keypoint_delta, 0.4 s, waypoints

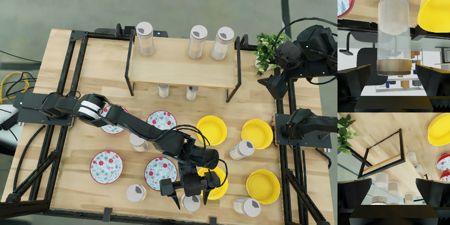R 321 652 359, -47 82 34, -59 0 -81, 80. L 88 812 -32, 14 50 -86, 99 0 16, 79. Camera 926, 2 95 32, 100 -2 0

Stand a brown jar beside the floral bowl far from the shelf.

R500500500503500504497500496 L461415583567519589594512499
